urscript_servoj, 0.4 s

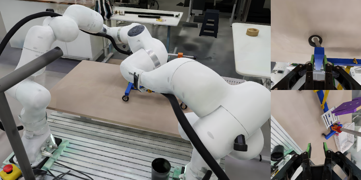R joints 15 -56 42 -150 9 114 -25, 234 -139 221, 43 -16 -89, 83 -31 46, 38. L joints -19 28 -15 -91 -11 95 -31, 446 50 64, -50 -4 -87, 7 -100 0, 23. Camera -731 -326 829, 80 24 -55, 29 -96 0
servoj([0.2628, -0.9834, 0.7328, -2.6229, 0.1577, 1.9907, -0.4281]) # right
rq_move(138) # right
servoj([-0.3264, 0.4958, -0.2625, -1.5904, -0.1839, 1.6643, -0.5447]) # left
rq_move(182) # left

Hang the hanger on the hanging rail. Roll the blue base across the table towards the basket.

rq_move(137) # right
servoj([-0.3307, 0.5031, -0.2633, -1.5794, -0.1839, 1.6611, -0.5498]) # left
rq_move(255) # left
